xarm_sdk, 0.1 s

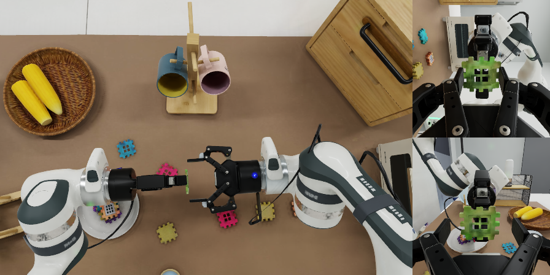R 488 41 243, -5 100 -2, 100 5 -1, 87. L 488 52 242, 5 -100 -1, 1 0 100, 52. Camera 487 4 911, 15 -1 -99, -2 -100 1
right.set_servo_cartesian([487.6, 40.8, 243.3, -152.7, -88.8, 65.6])
right.set_gripper_position(844)
left.set_servo_cartesian([487.6, 51.9, 242.1, 90.3, 0.5, 2.7])
left.set_gripper_position(503)

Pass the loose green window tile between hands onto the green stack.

right.set_servo_cartesian([489.0, 41.0, 245.5, -79.3, -89.9, -7.9])
right.set_gripper_position(848)
left.set_servo_cartesian([486.8, 53.1, 242.6, 90.6, 0.4, 2.9])
left.set_gripper_position(407)
